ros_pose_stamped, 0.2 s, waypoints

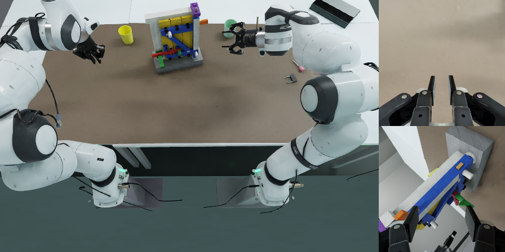R 583 -169 224, 37 83 -42, -73 -2 -68, 62. L 452 423 233, 9 0 -100, 7 -100 1, 22. Camera -226 3 1034, 40 0 -92, -1 -100 0
right_pose: {position: {x: 0.5828, y: -0.1687, z: 0.2243}, orientation: {x: -0.709, y: 0.456, z: 0.078, w: 0.533}}
right_gripper: {position: 0.0618}
left_pose: {position: {x: 0.4520, y: 0.4228, z: 0.2327}, orientation: {x: 0.998, y: 0.036, z: 0.047, w: 0.003}}
left_gripper: {position: 0.0220}

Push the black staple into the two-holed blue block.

right_pose: {position: {x: 0.5930, y: -0.1918, z: 0.2278}, orientation: {x: -0.767, y: 0.352, z: 0.015, w: 0.536}}
right_gripper: {position: 0.0703}
left_pose: {position: {x: 0.4512, y: 0.4249, z: 0.2350}, orientation: {x: 0.998, y: 0.039, z: 0.048, w: -0.003}}
left_gripper: {position: 0.0221}
